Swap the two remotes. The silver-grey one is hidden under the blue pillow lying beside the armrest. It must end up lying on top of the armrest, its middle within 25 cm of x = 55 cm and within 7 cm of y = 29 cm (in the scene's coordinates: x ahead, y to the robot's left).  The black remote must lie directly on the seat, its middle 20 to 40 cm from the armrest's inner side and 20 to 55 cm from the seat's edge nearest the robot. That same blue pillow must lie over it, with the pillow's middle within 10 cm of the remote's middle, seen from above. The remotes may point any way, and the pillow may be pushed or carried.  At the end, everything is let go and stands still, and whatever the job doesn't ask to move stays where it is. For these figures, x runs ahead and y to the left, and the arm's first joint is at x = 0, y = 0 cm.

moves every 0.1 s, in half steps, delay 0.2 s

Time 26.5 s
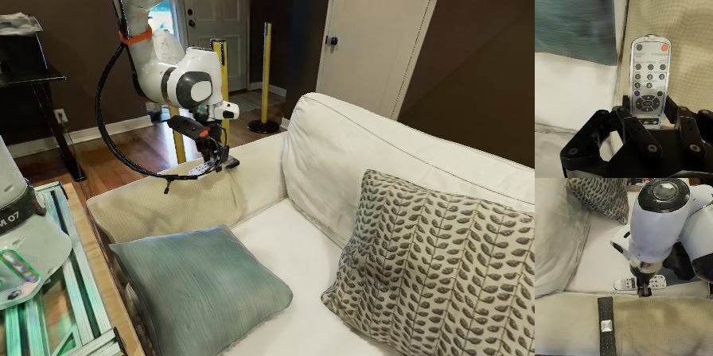C535 R460614430500600502424499565047e429456371

R432482507496512500490
R431482510496512500490
R429482510496514500490
R420484515496514502490
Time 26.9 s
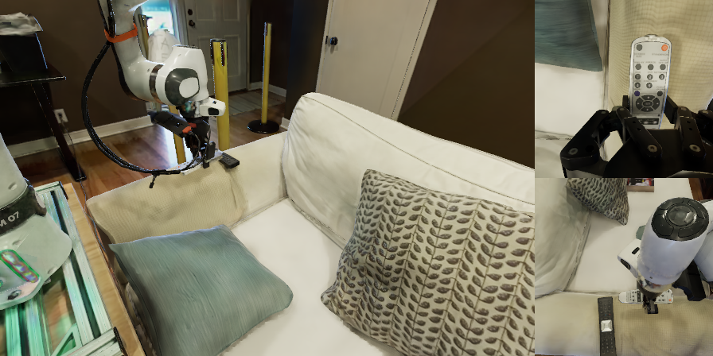C535 R450614435501600502427499568047e424456374

R437484509496512502490
R435488512496512500490
R433494518496514500490
R428500522496514500490
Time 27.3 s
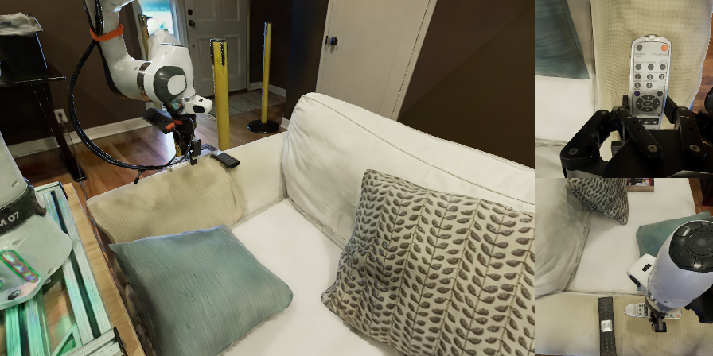C535 R439614439500600501431499572047e418456376

R445500516496512500490
R468520507496508500490
R488534499496506500490
R500544496
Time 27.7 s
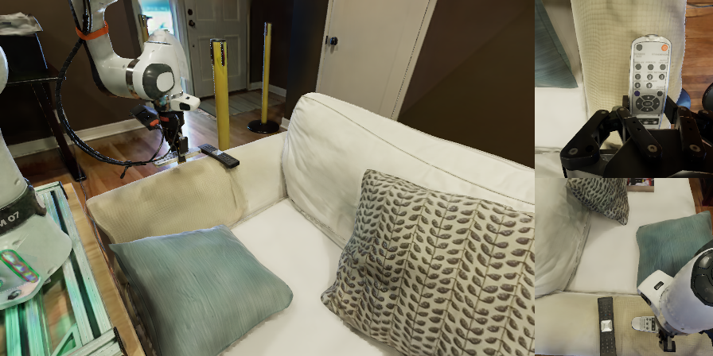C535 R429614443500600501434499575047e414457378

R502544499
R501534502
R500526504
R500522504
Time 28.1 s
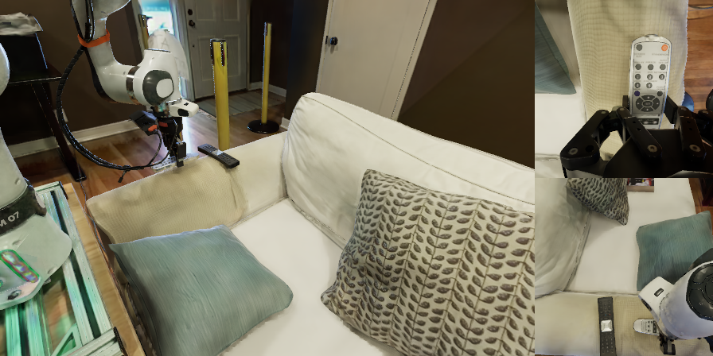C535 R428619442500600499435501576047e414459381

R500520504
R499520503
R499520503
R499516503
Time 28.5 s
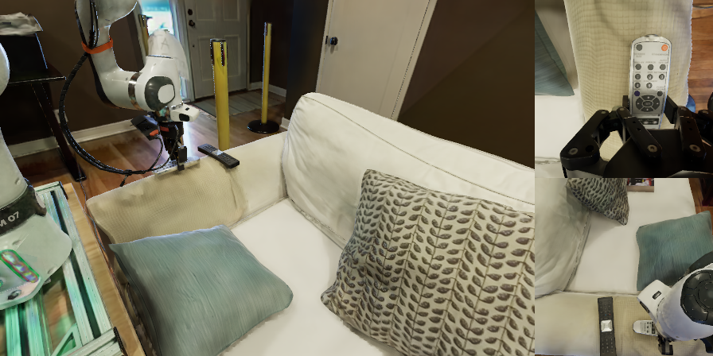C535 R428623442500600499435501576047e414462384

R499512503
R499508503
R498506501502502499525
R498506501502502499525
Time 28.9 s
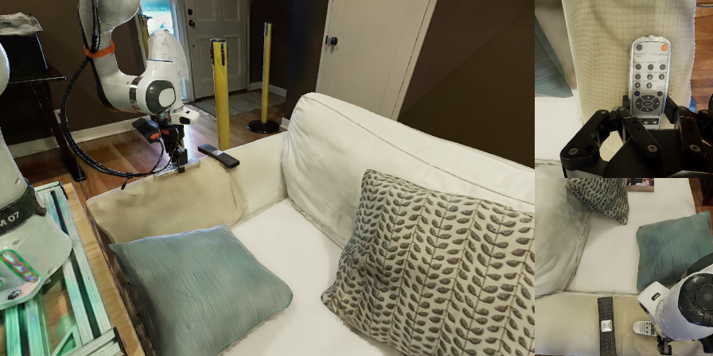C535 R428625443500600499435501576047e415464385

R500506500502502499525
R500504500502502499518
R499504498502502499510
hold
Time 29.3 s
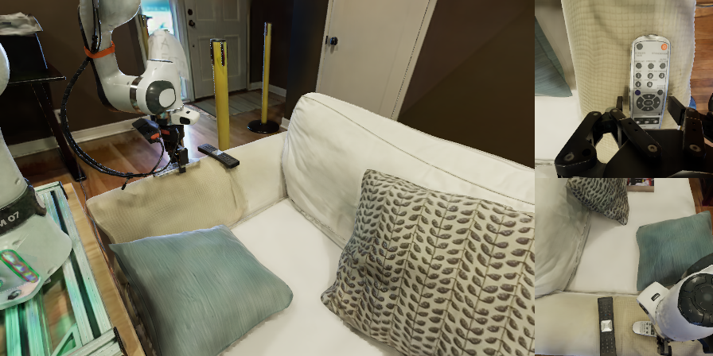C535 R428625443500600499435500576070e415464385

hold
hold
hold
R501498497
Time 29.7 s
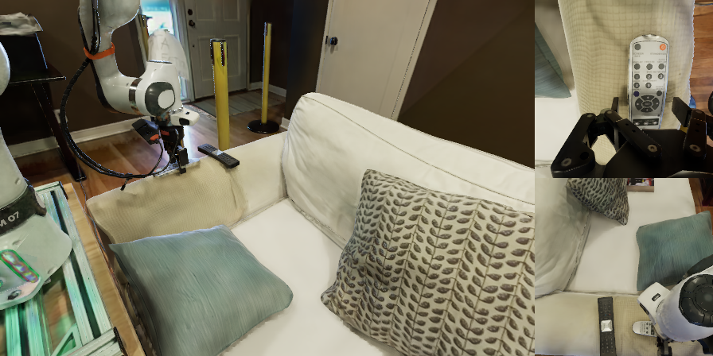C535 R428626443500600500436500576071e414464385

R501498497
R500498496
R498498496
hold
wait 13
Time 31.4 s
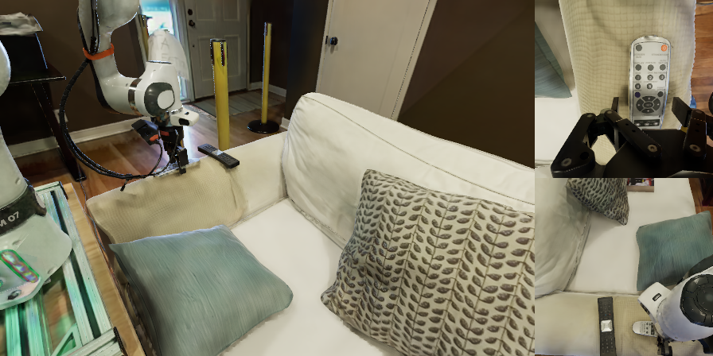C535 R428625443500600500436500576071e414464385

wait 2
R504454503
R508406507
R517396512498514501500
R524402513496526502500
R529430514496540500500
R530460516496550500500
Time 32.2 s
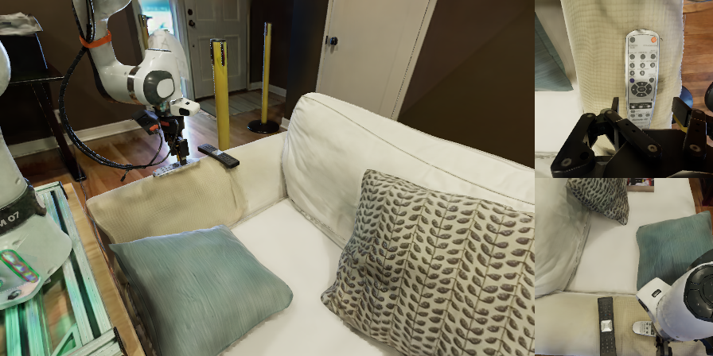C535 R430614446500600502439499579071e413458380

R533482522494554501500
R536494531494556501500
R542496540495558503505
R545498545496558502505
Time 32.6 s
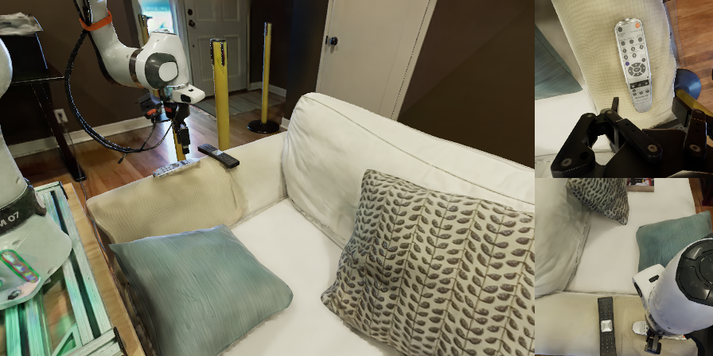C535 R435607448501600502460499592071e412454377

R546502548496558500505
R548506548494558501500
R546508548494558501500
R547510550494558501500
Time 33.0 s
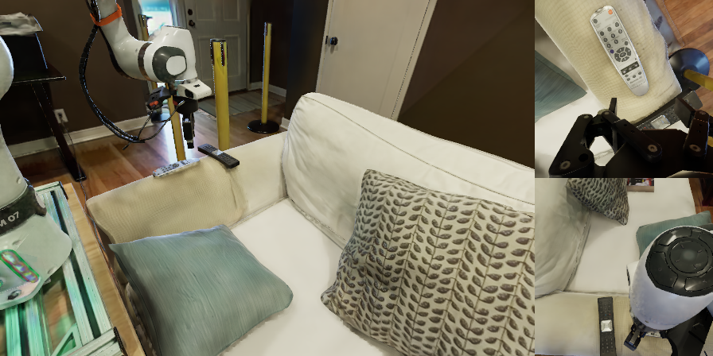C535 R442604453500600502487498599078e412455378

R547510550494558501500
R547510550494558501500
R549510549494556501500
R549510549494556501500
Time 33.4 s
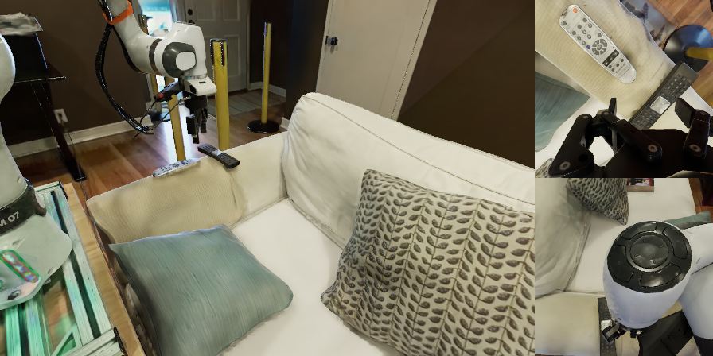C535 R448602459500600502515498599078e412458380

R537512538494542501500
R533514535494538501505
R531514531494538501505
R530514530494536501500
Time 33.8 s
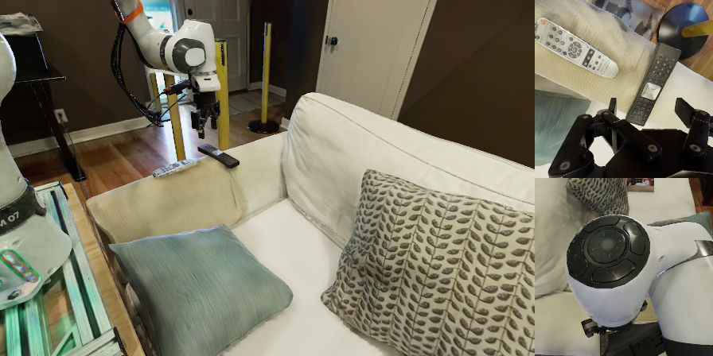C535 R453601464500600502535498594078e412460382

R525516523494528501500
R523516520494524501500
R521516519494522501500
R521516519494522501500
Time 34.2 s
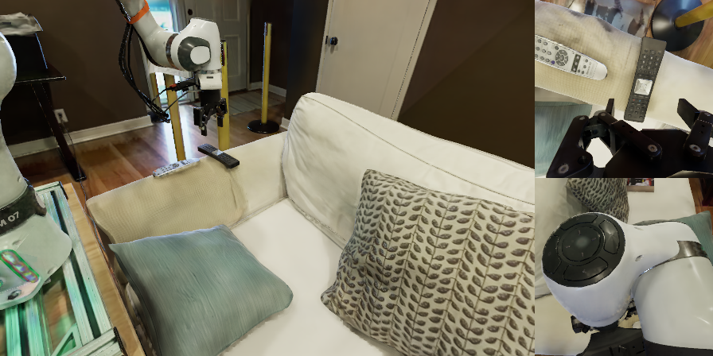C535 R456600468500600502550498587083e412463384

R521514519494522501500
R522514518494522501500
R522514518494522501500
R518516513494516501500
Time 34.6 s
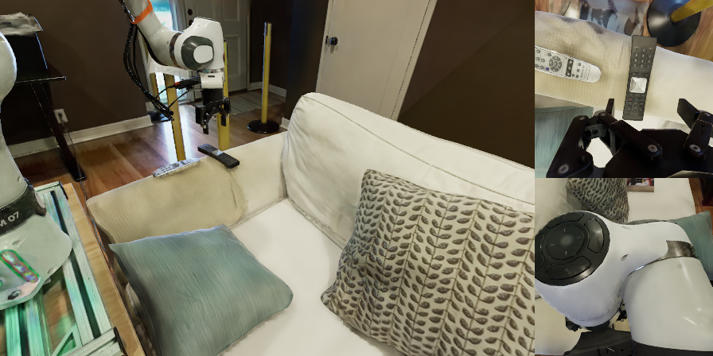C535 R458600470500600502557498582083e412464385

R513518509494512501500
R508520507494508501500
R507520505494506501500
R506518504493506499500
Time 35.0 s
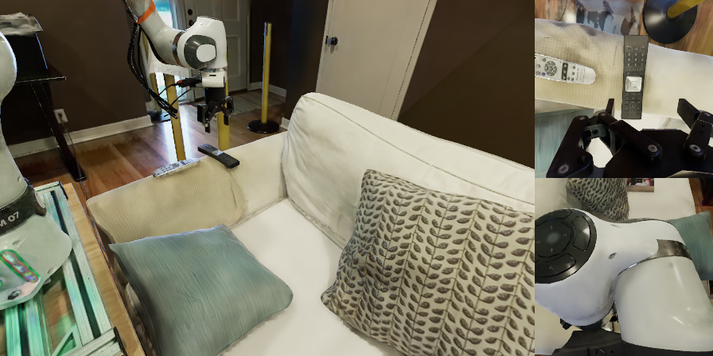C535 R460599471500600502561498579083e413465386

R508518503494504501500
R508516503496504500500
R506512504
R505506502
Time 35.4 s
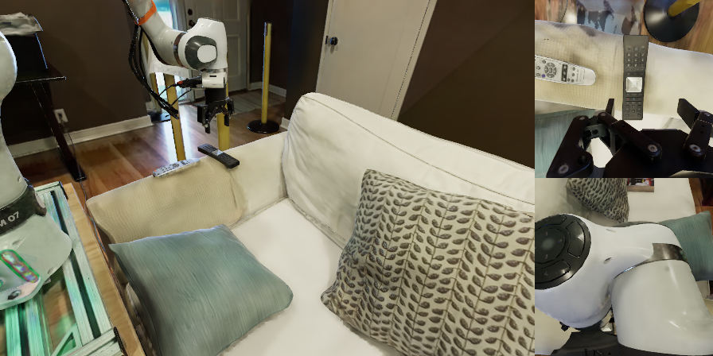C535 R460601471500600500563500578083e413466387

hold
hold
R499496498
R499496498
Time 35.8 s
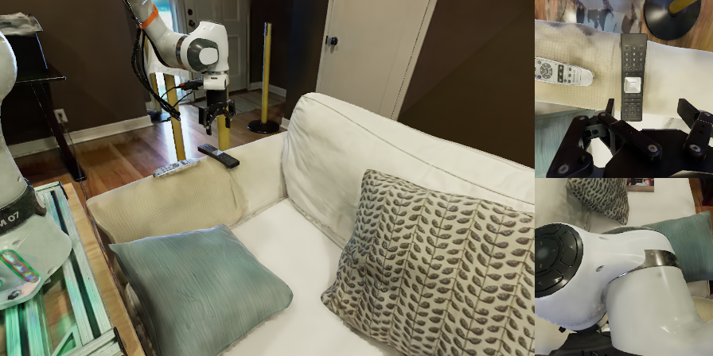C535 R461602472500600500563500577083e413468388

R498498496
R498498496
R498498496
R498498496
R498498496
R498498496
R498498496
R498498496
R498498496
R498498496
R498498496
R499496498
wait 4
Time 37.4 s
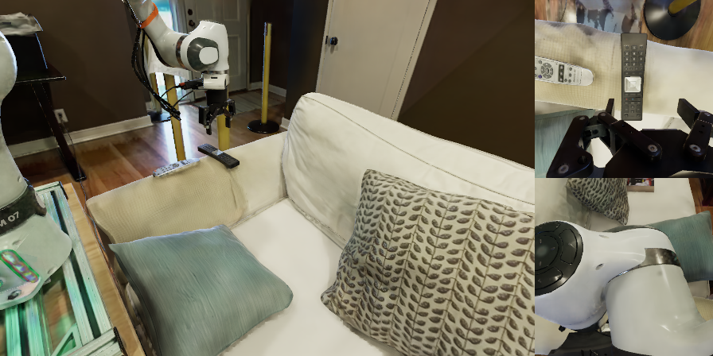C535 R461602471500600500563500577083e413468388

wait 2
R496530493
R494560487
R493578486
R499598494
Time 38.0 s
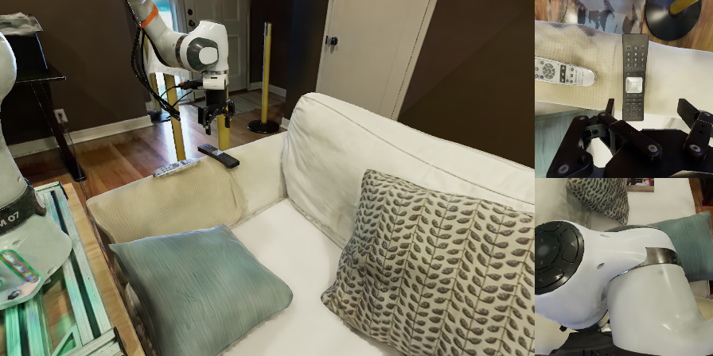C535 R459603470499600499563502577083e413468388

R505610502
R509590509
R512582514
R513572522
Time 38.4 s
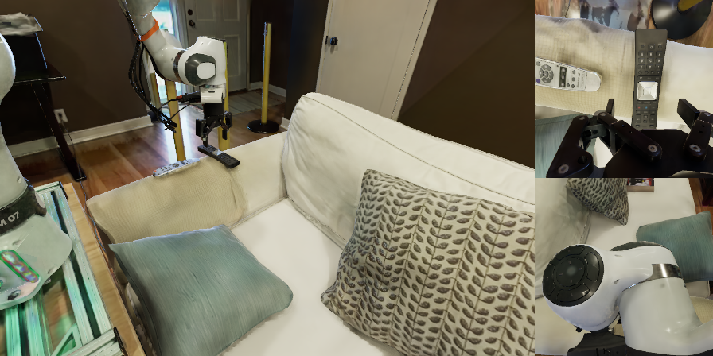C535 R458616466499600497563503577083e414472391

R513552527505500497500
R513538527505498497500
R512526528506498499500
R511518526506498499500
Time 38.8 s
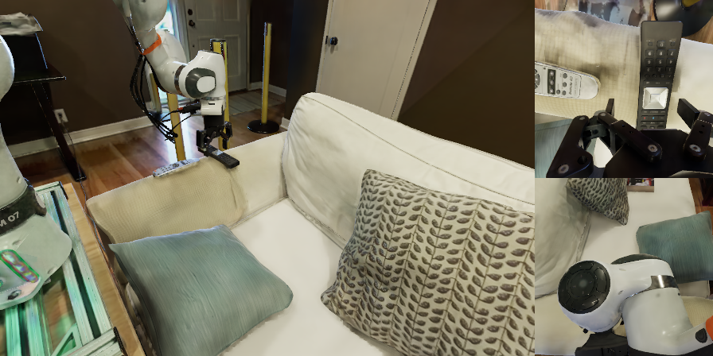C535 R458622466499600497563503577083e415477393

R510516524506500499500
R511518522506500499500
R511518517504498498460
R510516511504498498460
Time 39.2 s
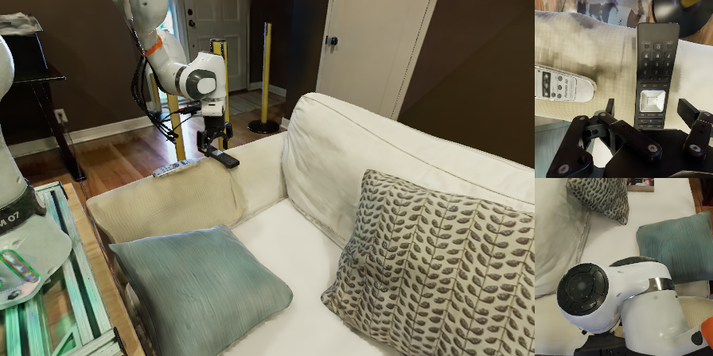C535 R458623467499600498563502577083e415478394

R505510506502498499460
R504502503502500499460
R502496499500500500460
R501494497500500500460
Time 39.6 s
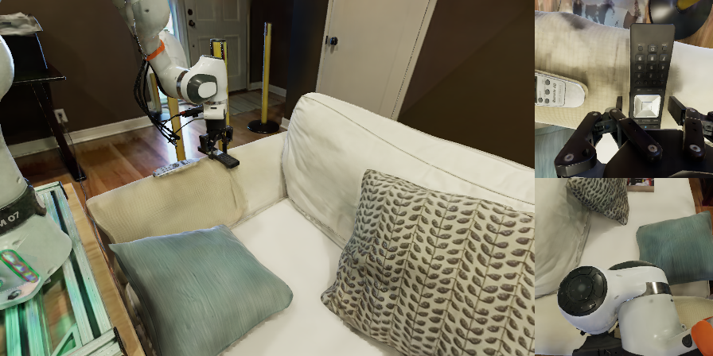C535 R459625469500600500563500578058e415481395

R501494497500500500460
R499494498500500500460
R499494498500500500460
R499494498
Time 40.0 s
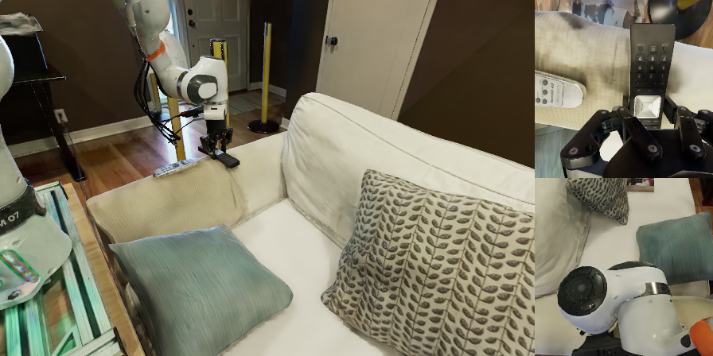C535 R459625469500600500563500578047e415481395

R499494498
R499494498
R496494497
R496466497
R496440497
R496406496
R492382488
R488404479494500501490
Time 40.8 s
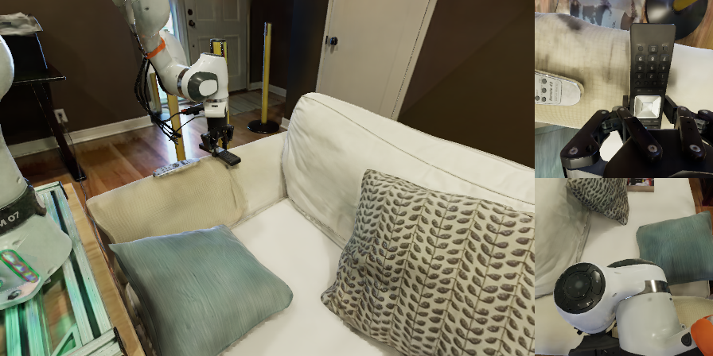C535 R461620471501600502563498578047e415478393

R485438474492498502490
R486474471491498500490
R490496471491498500490
R492506475492498497490
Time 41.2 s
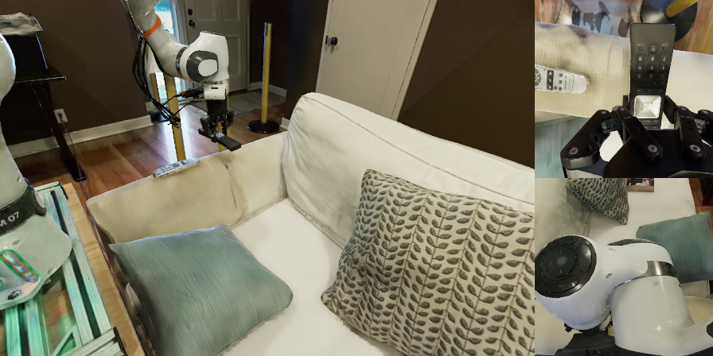C535 R460608472499600503563498577047e414471390

R494504479492498497490
R496500487495500498490
R496496493
R499494498
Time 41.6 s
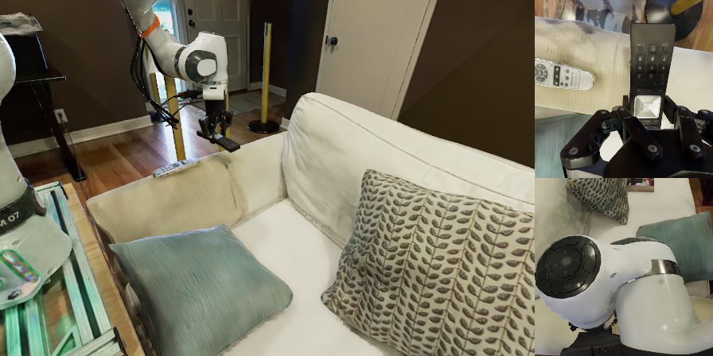C535 R459609469500600501562500578047e413470390

R499494498
R500494500
hold
hold
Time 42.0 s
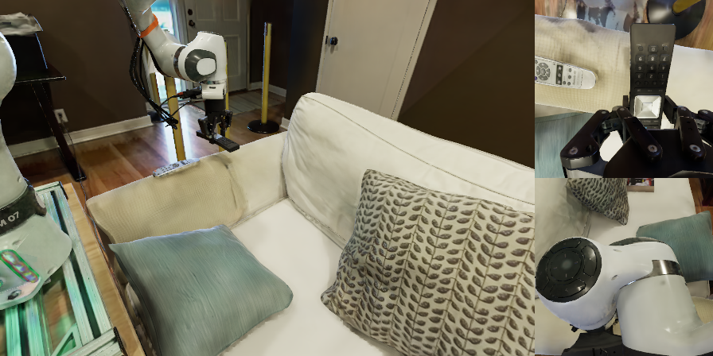C535 R459609469500600500563500578047e413470389

hold
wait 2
R518506478
R538508455
R555512435
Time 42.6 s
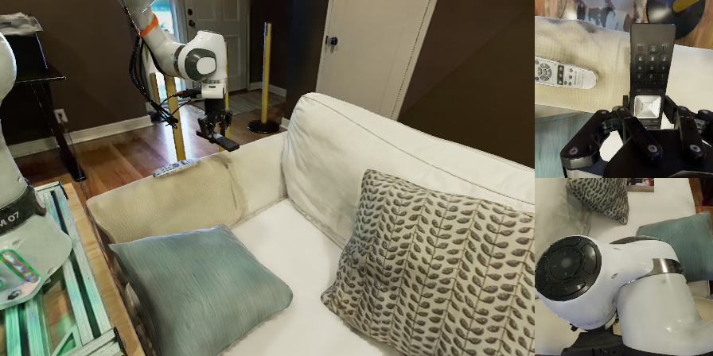C535 R459608468500600499563500578047e413469389

R547508450
R553506449504496500490
R555506448506494499490
R560508441506494499490
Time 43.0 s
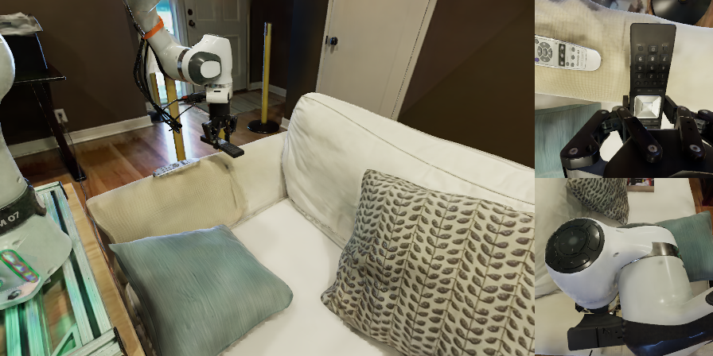C535 R466610459500600497565503576047e416468388

R546506457506494499490
R548508454507494501490
R550508453509494500490
R557512443509494500490
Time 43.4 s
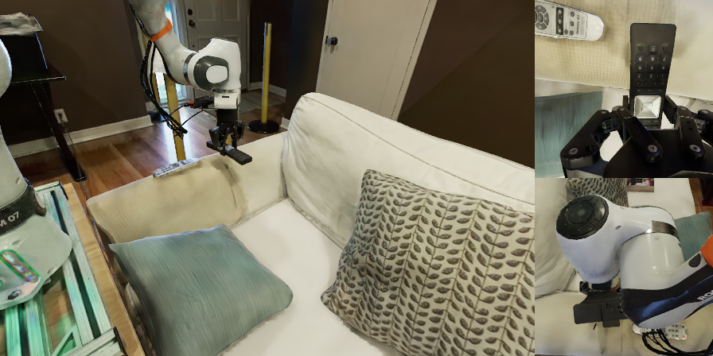C535 R473611450500600496565503576047e420466385

R544508458509496500490
R546512457509496500490
R546516457509496500490
R552522452510496502490
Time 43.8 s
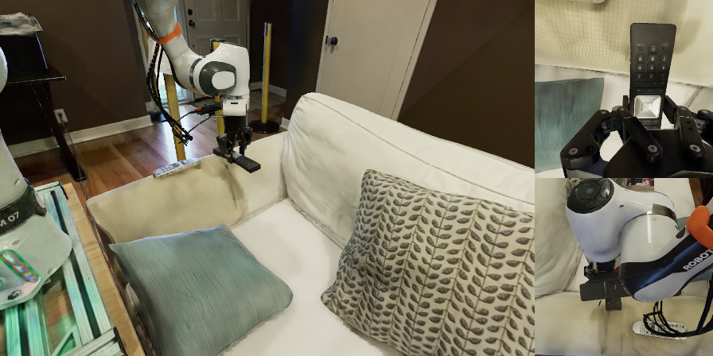C535 R481613441500600496564503576047e424466383

R541518466510496502490
R547522464509496500490
R550528462509496500490
R556536455509496500490
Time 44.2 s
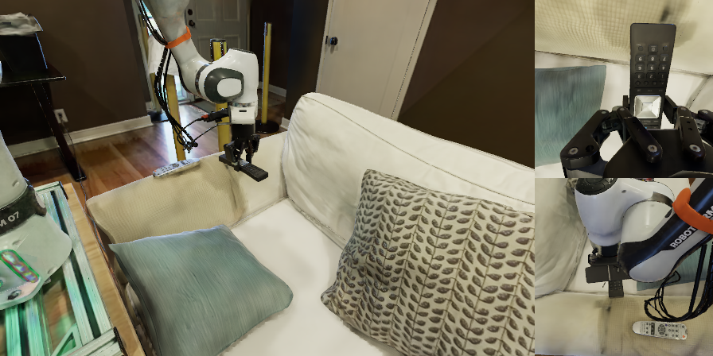C535 R487615433500600496564503576047e427466382

R544532467509496500490
R549542464508496498490
R552548465508496498490
R559556457508496498490
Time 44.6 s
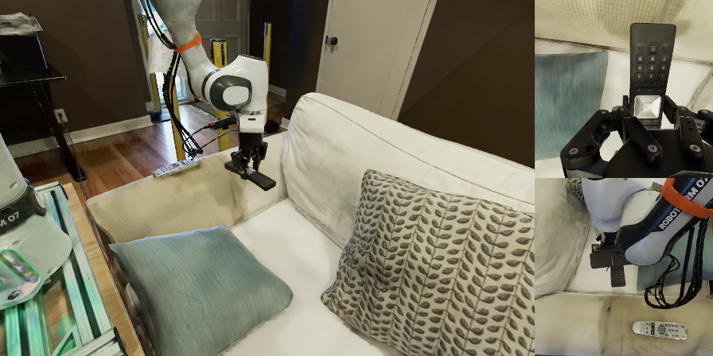C535 R493618425499600496564504577047e432466380

R548550472508496498490
R552554470508496498490
R556558470508496498490
R563566464507496496490
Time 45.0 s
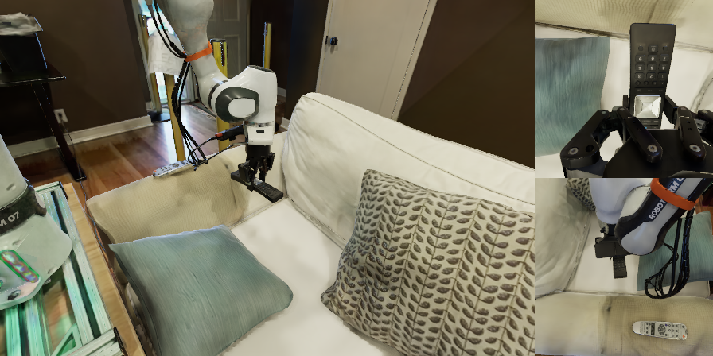C535 R499623416499600496564504577047e438469379

R554556478507498496490
R557564476507498496490
R557568476507496496490
R564576471507496496490
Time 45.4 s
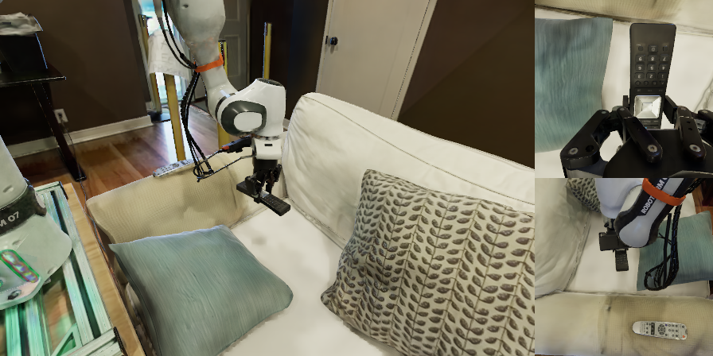C535 R505629408499600496564504577047e444473378

R555564480508496498490
R557568476508498498490
R561572474509498496490
R566578467509498496490
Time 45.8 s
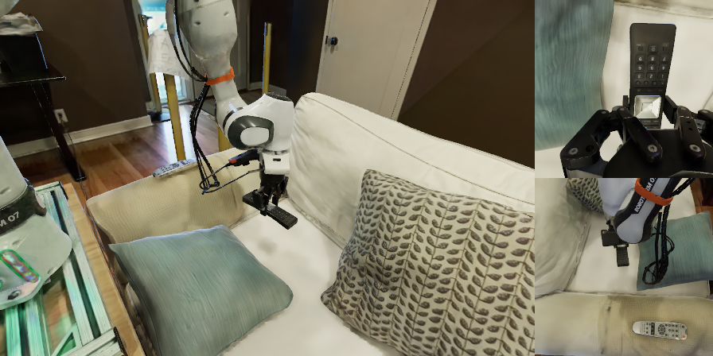C535 R510636402498600496564504577047e450479376

R554566478509498496490
R553572476507498496490
R555578475507498496490
R559586471507496496490
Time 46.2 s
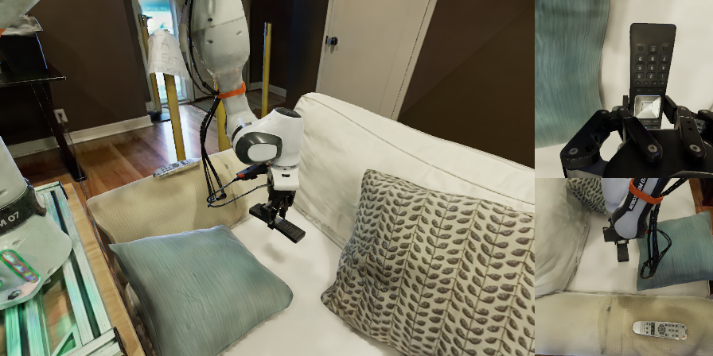C535 R516643396498600496564504577047e456485374

R549574482507496496490
R544584485507498496490
R538590490509498496490
R530580498508498494490
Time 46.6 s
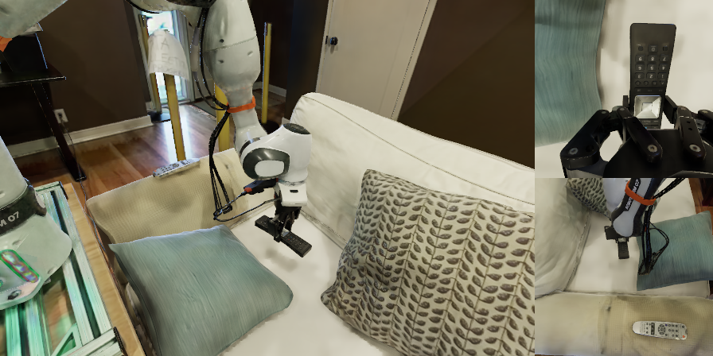C535 R521650391498600496564504577047e461491372

R525582501508498494490
R520578504506498495490
R517574507507498496490
R517568507507498496490
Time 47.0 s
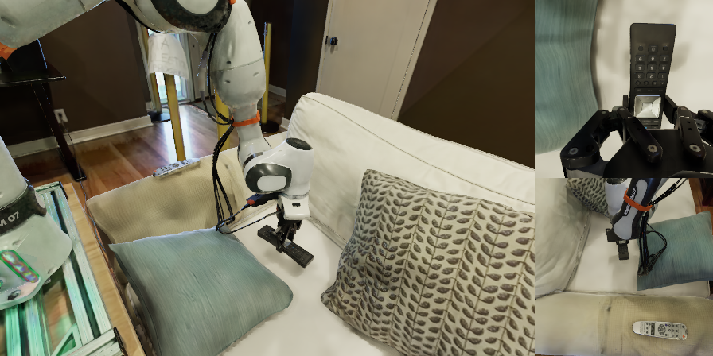C535 R522659388498600497564504577047e464499371

R517556507507498496490
R517550507509498496490
R517546507508498494490
R516544505509498496490
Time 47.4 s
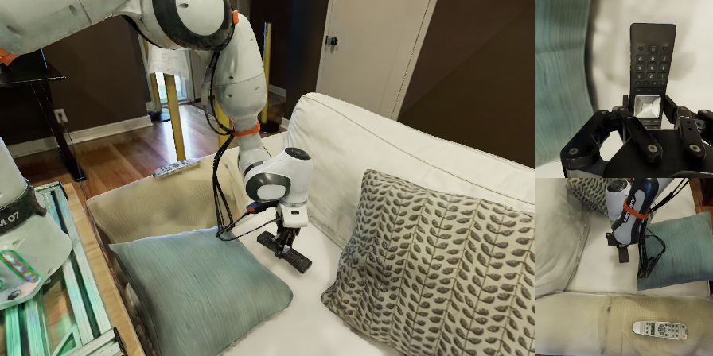C535 R522665389498600496563504577047e465505372

R515544504507498496490
R515544504507498496490
R515538504507500496490
R513536505507500496490
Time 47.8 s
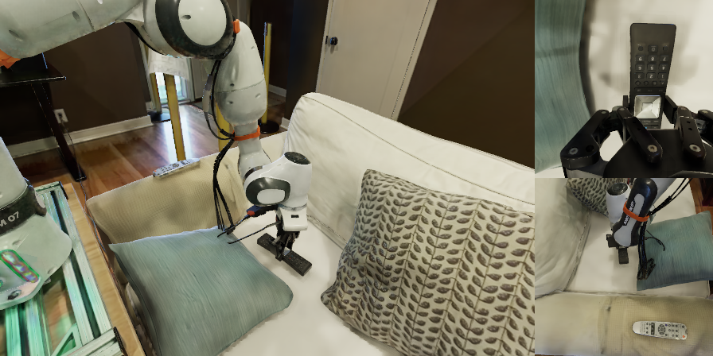C535 R523668389498600497563504577047e465508371

R513532505507500496490
R512530505507500496525
R512528505507500496525
R511526504507500496525
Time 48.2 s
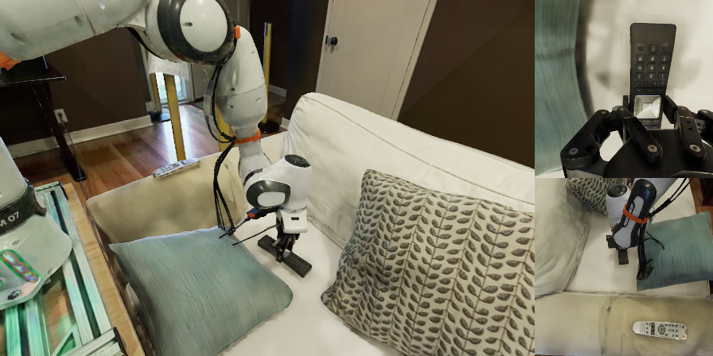C535 R523670389498600497563504577047e465509371

R511524504507500496519
R510526502507500496511
R507524501505498497500
R506520499
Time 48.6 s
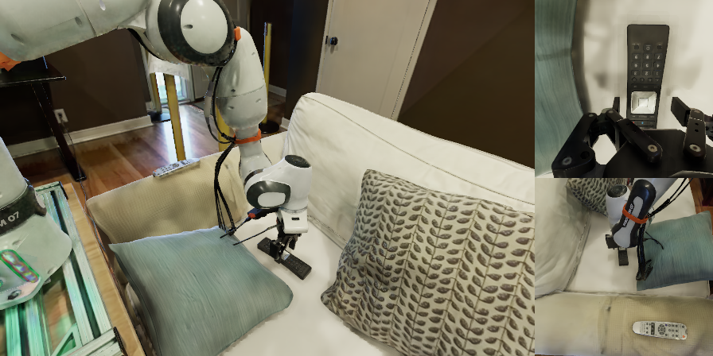C535 R524670389499600498563502577070e466510371

R504512500
R502504504
R500498504
R499494503
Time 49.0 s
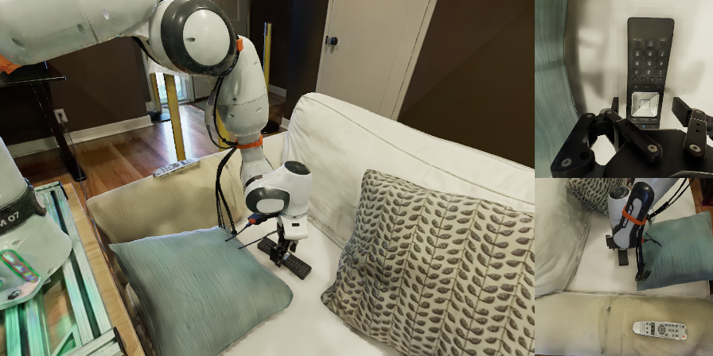C535 R524674389500600500563500578072e467513370

R498494501
R496496497
R496496497
R496496497
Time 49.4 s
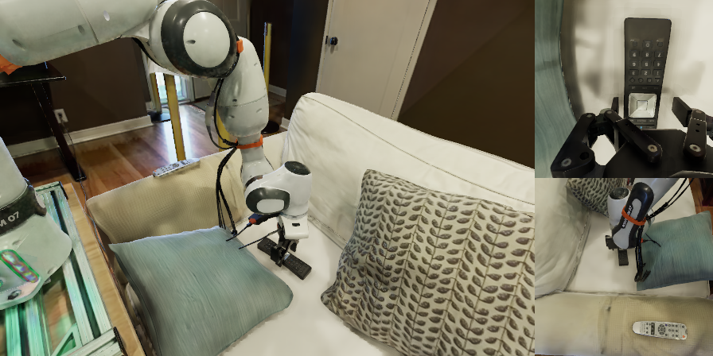C535 R525673390500600500563500578072e467513370

R496496497
R496496497
R496496497
R496496497
R496496497
R496496497
R496496497
R497496499
R499496498
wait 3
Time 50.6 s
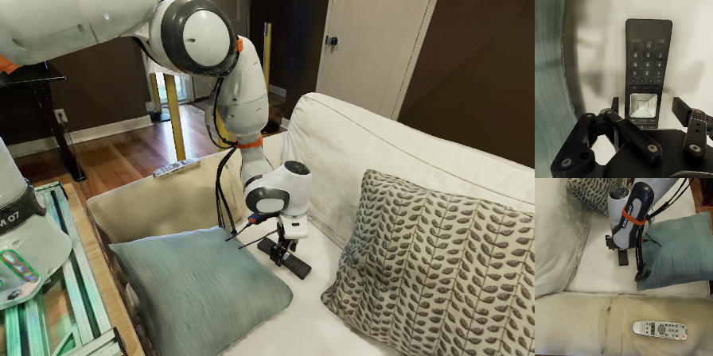C535 R524673389500600500563500578072e467513370

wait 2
R499452498
R497406499
R482374491501492502500
R464360482503482505500
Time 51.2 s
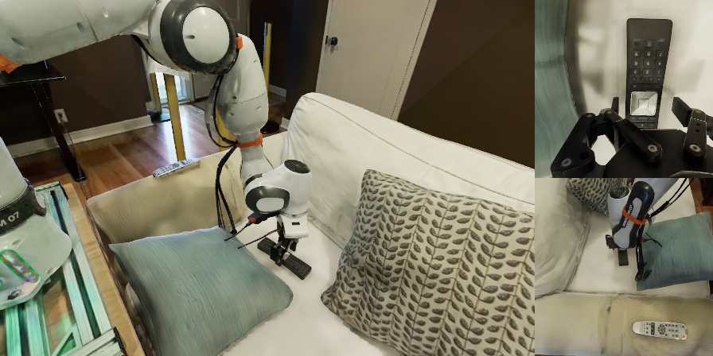C535 R525670389500600499562500578072e466508370

R439372463503468510500
R420388451502458513500
R410404444504452516506
R407412443504448516506
